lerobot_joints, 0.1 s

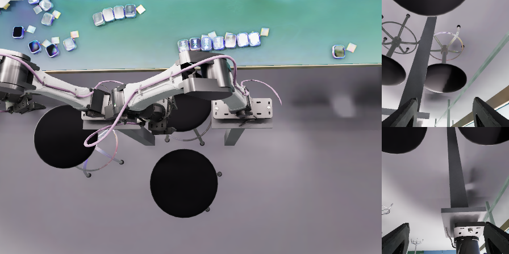R joints 98 107 75 -83 -4 10, -47 -1 806, -2 -43 -90, 100 -4 0, 68. L joints 85 114 71 -69 5 -19, 39 482 748, 6 -39 -92, 97 24 -4, 49. Camera -251 -121 1783, 18 6 -98, 0 -100 -6
{"right_j1.pos": 98.2, "right_j2.pos": 107.3, "right_j3.pos": 74.7, "right_j4.pos": -82.6, "right_j5.pos": -4.4, "right_j6.pos": 9.9, "right_grip.pos": 76, "left_j1.pos": 84.7, "left_j2.pos": 113.8, "left_j3.pos": 70.6, "left_j4.pos": -69.1, "left_j5.pos": 5.2, "left_j6.pos": -18.6, "left_grip.pos": 55}

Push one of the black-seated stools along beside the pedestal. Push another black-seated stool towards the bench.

{"right_j1.pos": 110.1, "right_j2.pos": 119.7, "right_j3.pos": 83.0, "right_j4.pos": -78.3, "right_j5.pos": -5.2, "right_j6.pos": 15.4, "right_grip.pos": 76, "left_j1.pos": 95.7, "left_j2.pos": 123.3, "left_j3.pos": 71.5, "left_j4.pos": -62.9, "left_j5.pos": 4.8, "left_j6.pos": -26.4, "left_grip.pos": 55}
